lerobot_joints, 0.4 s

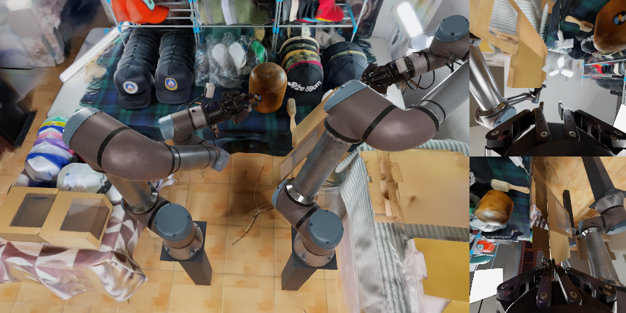R joints 42 -68 63 -18 -62 -168, 443 -353 423, -19 92 -34, -98 -21 -1, 3. L joints 60 -90 141 -236 -128 -4, 371 2 417, 38 -92 7, 93 38 -4, 36. Camera -346 7 1198, 53 5 -85, 5 -100 -2
{"right_j1.pos": 42.1, "right_j2.pos": -67.9, "right_j3.pos": 63.2, "right_j4.pos": -18.4, "right_j5.pos": -61.9, "right_j6.pos": -168.4, "right_grip.pos": 3, "left_j1.pos": 60.3, "left_j2.pos": -90.3, "left_j3.pos": 141.5, "left_j4.pos": -235.8, "left_j5.pos": -127.6, "left_j6.pos": -4.3, "left_grip.pos": 41}

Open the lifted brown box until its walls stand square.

{"right_j1.pos": 43.0, "right_j2.pos": -67.5, "right_j3.pos": 63.3, "right_j4.pos": -18.8, "right_j5.pos": -62.0, "right_j6.pos": -168.5, "right_grip.pos": 1, "left_j1.pos": 60.1, "left_j2.pos": -88.4, "left_j3.pos": 140.5, "left_j4.pos": -237.6, "left_j5.pos": -128.9, "left_j6.pos": -4.7, "left_grip.pos": 40}
